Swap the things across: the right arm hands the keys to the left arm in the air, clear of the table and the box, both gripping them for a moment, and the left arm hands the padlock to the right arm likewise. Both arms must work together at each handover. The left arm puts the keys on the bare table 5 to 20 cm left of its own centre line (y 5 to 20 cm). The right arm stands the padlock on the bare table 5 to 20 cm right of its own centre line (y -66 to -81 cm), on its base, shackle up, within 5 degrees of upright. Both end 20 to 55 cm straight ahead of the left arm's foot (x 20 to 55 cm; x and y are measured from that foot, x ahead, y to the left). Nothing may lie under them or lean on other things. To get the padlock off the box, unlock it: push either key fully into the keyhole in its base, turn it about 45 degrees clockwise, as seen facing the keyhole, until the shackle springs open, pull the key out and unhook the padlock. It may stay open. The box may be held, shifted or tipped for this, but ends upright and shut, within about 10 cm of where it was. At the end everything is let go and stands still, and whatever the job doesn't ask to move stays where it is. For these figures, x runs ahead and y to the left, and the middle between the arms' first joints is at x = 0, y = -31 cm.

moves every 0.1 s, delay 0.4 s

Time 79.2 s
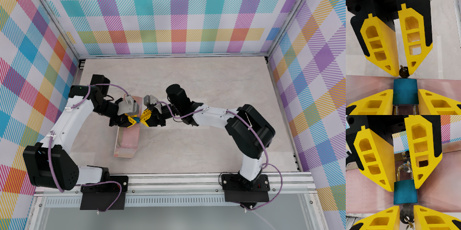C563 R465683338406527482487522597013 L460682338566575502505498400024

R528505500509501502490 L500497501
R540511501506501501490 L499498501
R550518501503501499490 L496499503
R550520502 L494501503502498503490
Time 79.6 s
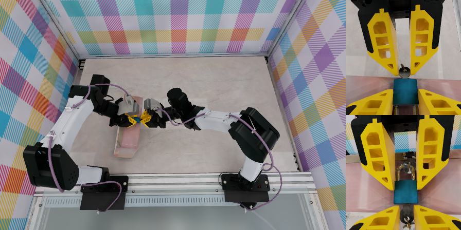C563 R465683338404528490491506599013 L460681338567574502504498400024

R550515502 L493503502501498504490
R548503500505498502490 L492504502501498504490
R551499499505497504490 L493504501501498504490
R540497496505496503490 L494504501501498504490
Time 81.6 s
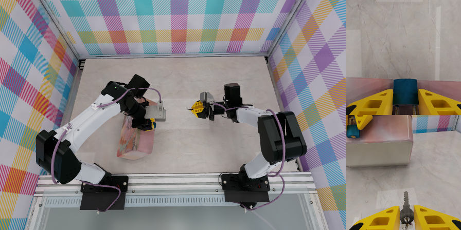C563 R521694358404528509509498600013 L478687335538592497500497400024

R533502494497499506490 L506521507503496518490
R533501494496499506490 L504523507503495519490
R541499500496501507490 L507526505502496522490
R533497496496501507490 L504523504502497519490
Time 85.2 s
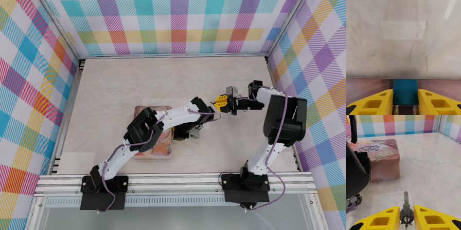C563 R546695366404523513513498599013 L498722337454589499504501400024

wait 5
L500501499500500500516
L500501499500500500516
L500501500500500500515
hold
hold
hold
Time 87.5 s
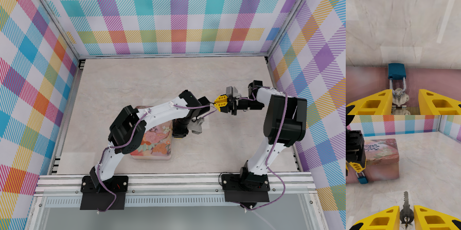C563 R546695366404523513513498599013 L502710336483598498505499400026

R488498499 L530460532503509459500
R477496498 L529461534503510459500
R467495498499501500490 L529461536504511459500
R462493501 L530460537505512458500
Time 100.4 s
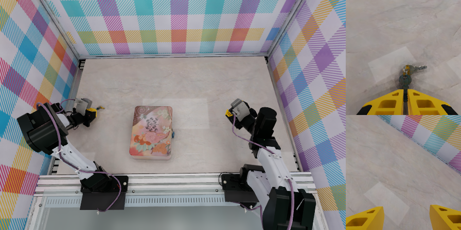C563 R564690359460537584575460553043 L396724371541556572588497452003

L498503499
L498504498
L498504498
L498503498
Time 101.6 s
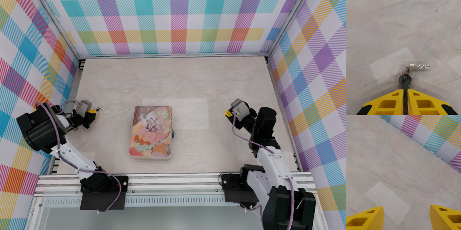C563 R564691359460538584575461553043 L395726370542555573587499451003

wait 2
L500501499499499500527
L500501499499499500527
L500501500500499500519
L498501501
L498501501
L498501501
L500484500499500501514
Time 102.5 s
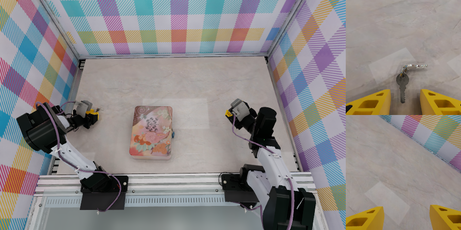C563 R564691359460538584575461553043 L395726370542555572587499450029

L502468500499500501514
L516452495496505507508
L529438494495511512500
L541432492494515516500
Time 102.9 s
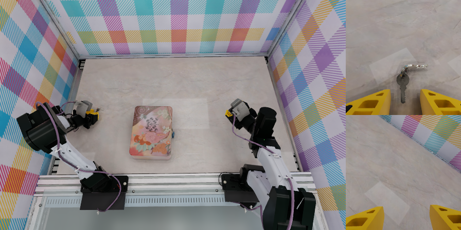C563 R564691359460538584575461553043 L395726370542554573587499450032

L548436488492518517500
L552447480489518517500
L552454476487517517500
L550465475488515516500
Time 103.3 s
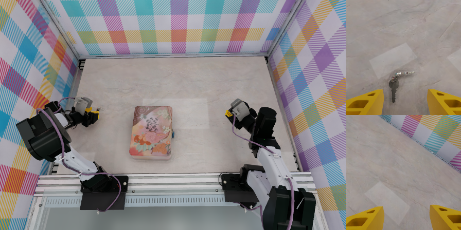C563 R564691359460538584575461553043 L399715368541560569585502448043

L546472476489513515500
L539478477491511514500
L538482480493510513500
L538482482495509513500
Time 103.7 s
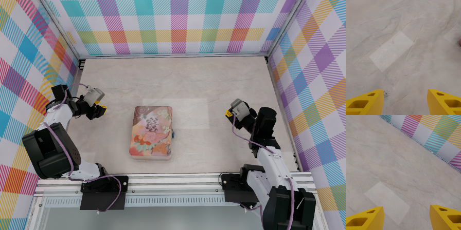C563 R564691359460538584575461553043 L416699366542572555573510432043

L540483483496508513500
L526482489499505509500
L525482491500504509500
L528482491500504509500
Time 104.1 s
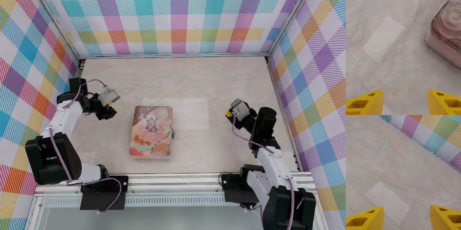C563 R564691359460538583575461554043 L430697360539583540560510421043

L539481489499507510500
L529481492500505507500
L526484492499504508500
L528488491497504509500
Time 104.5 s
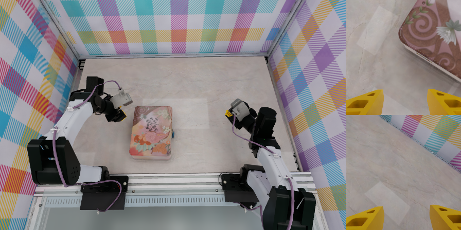C563 R564691359460538583575461554043 L441698356533589531552510415043

L539490488496508511500
L529490490497506508500
L526490490497504509500
L528490489497504509500
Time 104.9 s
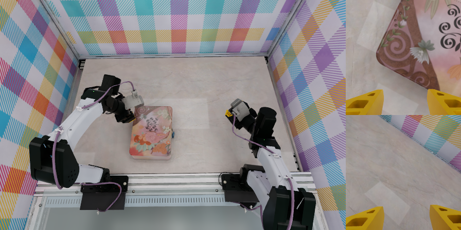C563 R564691359460538583575461554043 L452696353528592526544512411043

L538490487496507511500
L529490489498506508500
L526491489497505508500
L527491487497505510500
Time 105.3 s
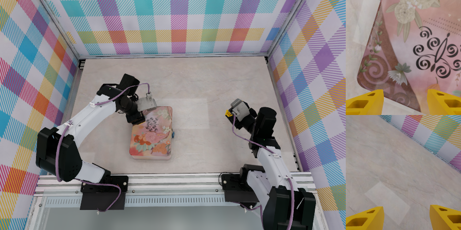C563 R564691359460538583575461554043 L463696350522596519535511407043

L536490486496507511500
L528491487497506508500
L524491486496505509500
L525491485496506510500
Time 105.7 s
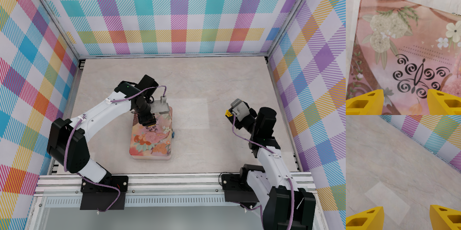C563 R564691359460538583575461554043 L474696348516598514526509404043

L534490485495508512500
L526491483496507509500
L521494483495507511500
L516496483495506512500
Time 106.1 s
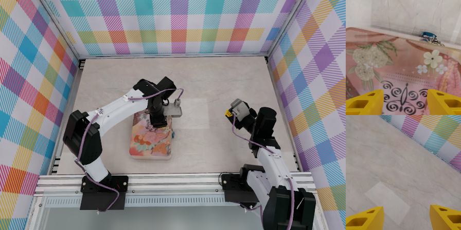C563 R564691359460538583575461554043 L486696345509599508518506402043

L521497486495507513500
L515498484496507511500
L503500485497504512500
L494502489498502512500
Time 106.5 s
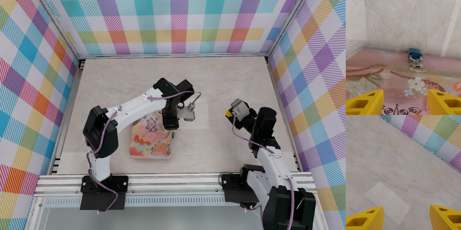C563 R564691359460538583575461554043 L497697342502600503509503400043

L493503492499501511500
L495504493500501510500
L496502493500501509500
L497499494500501508500
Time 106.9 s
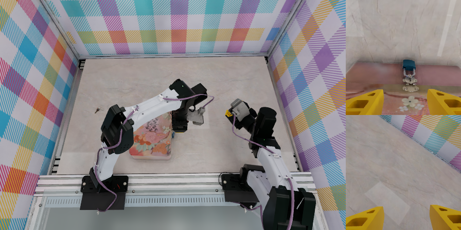C563 R564691359460538583575461554043 L504700340494600500504500400043

L497499494500501508500
L496499494500502508500
L496498493500502508500
L496495493500502506500
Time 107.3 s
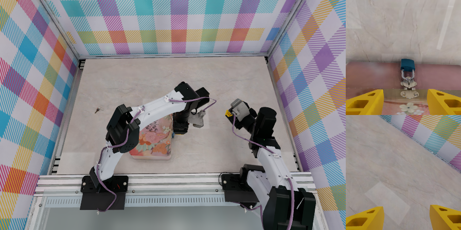C563 R564691359460538583575461554043 L504704340487599498504499400043

L496492494500502505500
L496490494501502504500
L496490494500502504500
L496491494500502504500
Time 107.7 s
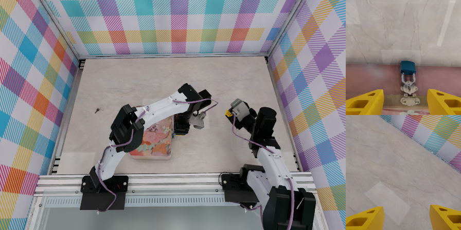C563 R564691359460538583575461554043 L504707340483598498504499400043

L496492494500501503500
L496496496500501503500
L496498498
L498498499
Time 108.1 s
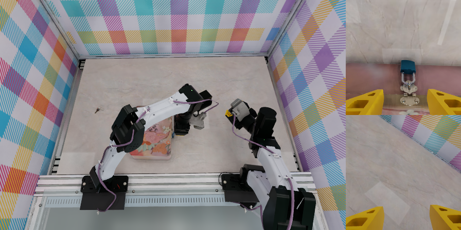C563 R564691359460538583575461554043 L504706339481598499504500400043

hold
hold
hold
hold
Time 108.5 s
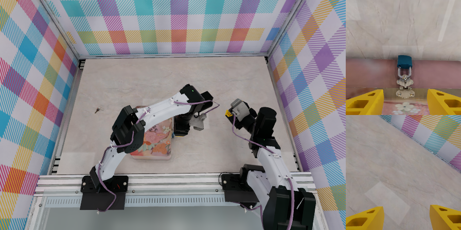C563 R564691359460538583575461554043 L503705338478598499503499400043

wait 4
L500510500502503505494
L500520500503507512494
L499531499504510517500
L495537498504511521500
L490528499502509517500
L488519502501505513495
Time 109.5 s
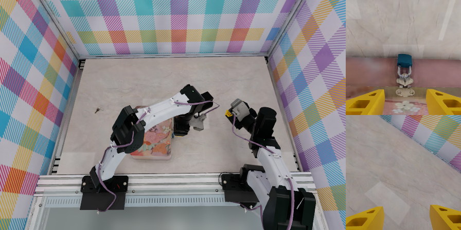C563 R564691359460538583575461554043 L503705338477597500502501400039

L487513505499503510495
L486514504498502509500
L486516502496501509500
L486515501496501509500
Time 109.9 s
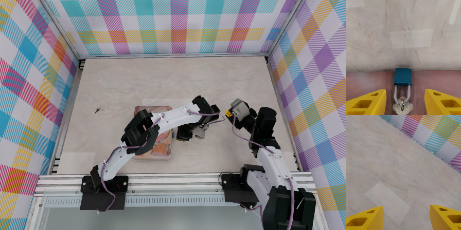C563 R564691359460538583575461554043 L504715336462592506492503400037

L486514501496501508500
L486512501497502506500
L486511502497501505500
L485512502497501505500
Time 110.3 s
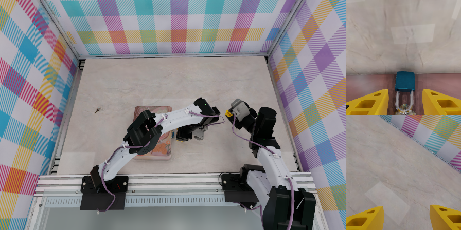C563 R564691359460538583575461554043 L503718337458591507491503400033

L486511503498501504500
L488510503498501503500
L490508504499501502500
L491506505
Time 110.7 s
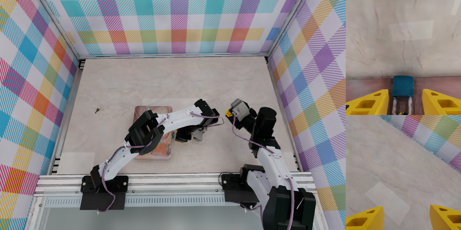C563 R564691359460538583575461554043 L502720336455589506490501400033

L491505505
L491504505
L493502505
L497500503
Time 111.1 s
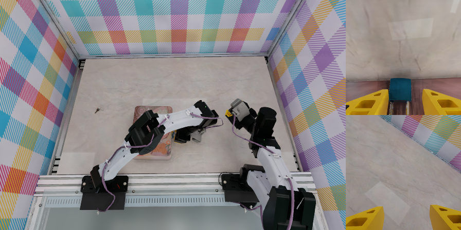C563 R564691359460538583575461554043 L501721336454589505490501401033

L499498501
L501498499
L500498499
L501497499
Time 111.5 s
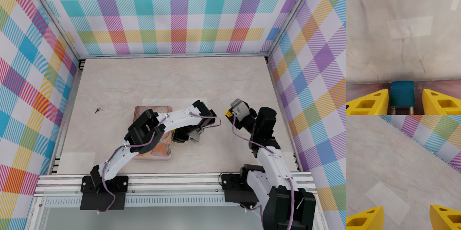C563 R564691359460538583575461554043 L498723337453588504490499401033

L501497499
L501497500
L501497500
L501497500
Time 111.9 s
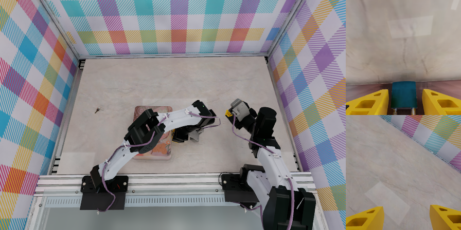C563 R564691359460538583575461554043 L498723337453588504489499401033

L501497500
L501497500
L501497500
L501498500
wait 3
L500498500
L499496500
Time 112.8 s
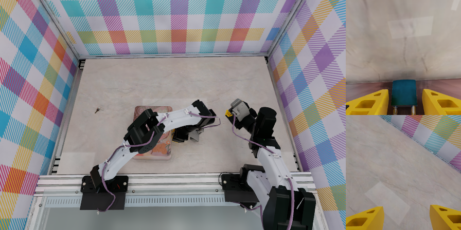C563 R564691359460538583575461554043 L498723337453588505489500401033

L499496500
L499496500
L499497499
L499498499
L499498499
L499499499
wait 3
L500499500499500501467
L500499500500500500467
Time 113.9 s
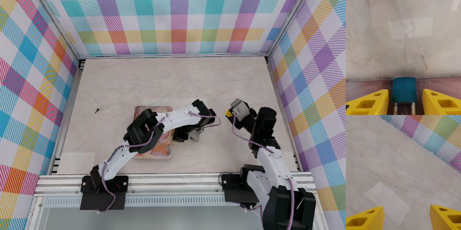C563 R564691359460538583575461554043 L498722337453588505489500401033

L500500500500500500476
L500502499500500501476
L499502500500500501476
hold
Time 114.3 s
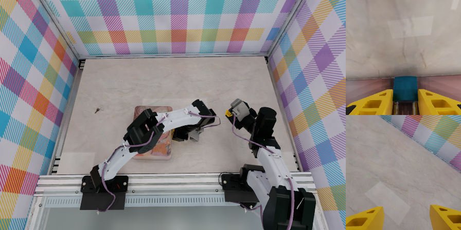C563 R564691359460538583575461554043 L498722337453588505489500401024

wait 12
L500501501507500500490
L500501503514500500490
L499501504521500500490
L503498505526500498490
L507498507528499495490
L508497509529498494490
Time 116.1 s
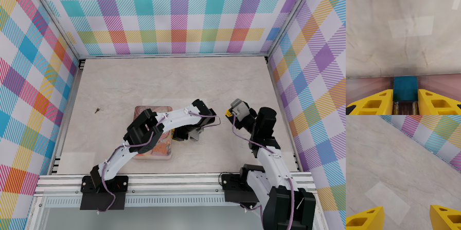C563 R564691359460538583575461554043 L498722338452587507489502401024

L508497509529498493490
L509496509529498492490
L509495508530499492490
L509495508530499492490
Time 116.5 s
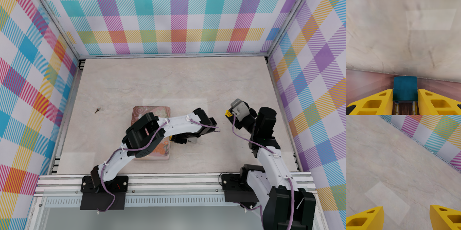C563 R564691359460538583575461554043 L496722338448581526486522403024

L509494508530499491490
L509494507530499491490
L509494508530499491490
L509494508531500492490
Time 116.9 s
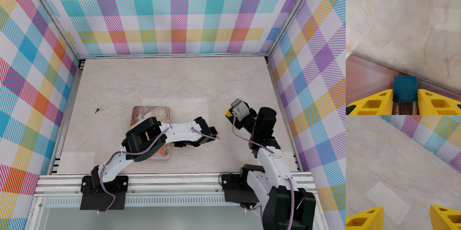C563 R564691359460538583575461554043 L496721339447571546484545412024

L507495508531500494490
L503498508531501497490
L505499504523501499490
L508497501515501499490
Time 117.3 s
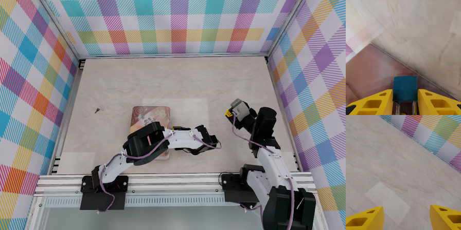C563 R564691359460538583575461554044 L497719340450560562486566426024

L510493498509501498490
L512490496506501497490
L508491490504501498490
L505493486503501499490
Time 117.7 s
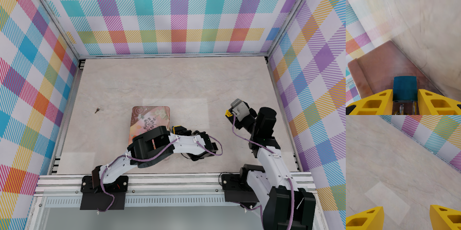C563 R564691359460538583575461554044 L498718342450544575487582444024

L504494483
L504493483
L506494486502500497490
L507496490502499497490
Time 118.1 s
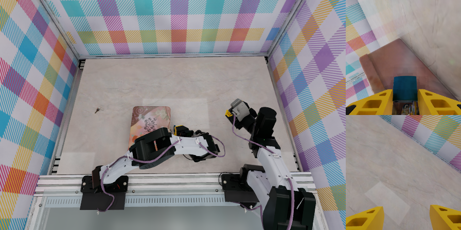C563 R564691359460538583575461554044 L500715341451541577488584448024

L508497493501498496490
L508500494501498496490
L507503493500499497490
L505506492
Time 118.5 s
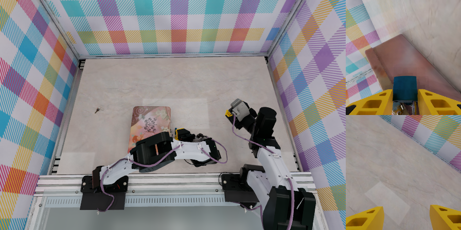C563 R564691359460538583575461554044 L502712337453539579487585450024

L504508492
L502508494
L500509495
L500509495
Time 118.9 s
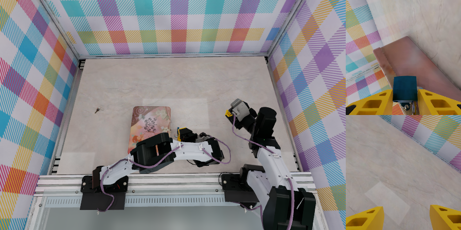C563 R564691359460538583575461554044 L505710336454540579491587451024

L500509495
L500509495
L500508496
L500505497
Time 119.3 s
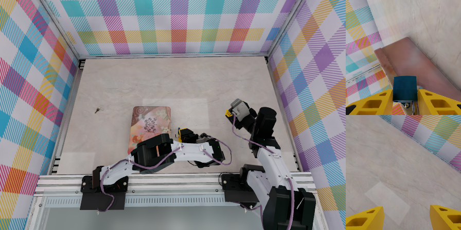C563 R564691359460538583575461554044 L505709336454539580490587452024

L501502499
hold
hold
hold
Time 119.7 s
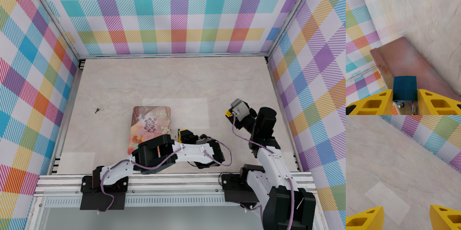C563 R564691359460538583575461554044 L505711335453540579491586451024

hold
hold
hold
hold
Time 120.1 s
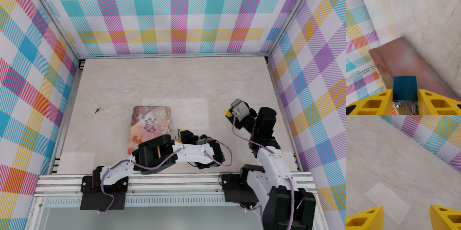C563 R564691359460538583575461554044 L505712334453541579491586450024

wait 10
L501496503499495493490
L502493506498491486490
L502490508496487480490
L500488510496484476490
L500484512496482473490
L502478512496481470490
L505473512496481469490
L507472511496482468490
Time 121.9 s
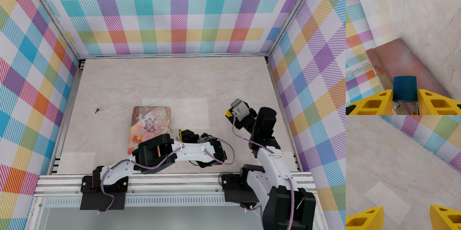C563 R564691359460538583575461554044 L507712335452546575501585448024

L506474511496482469490
L506476511496482469490
L507476512496481469490
L508475512496481469490
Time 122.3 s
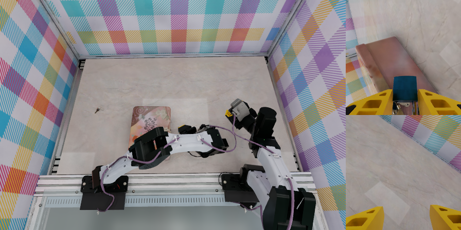C563 R564691359460538583575461554044 L506710338451559564527580447024

L509474513496481468490
L509473513496481468490
L510472513496481468490
L511472514496481468490
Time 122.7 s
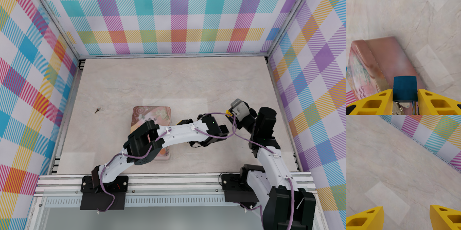C563 R564691359460538583575461554044 L507707341456572553552569450024

L512472514495481468490
L512472514495481468490
L513471515495481468490
L514470515495482468490
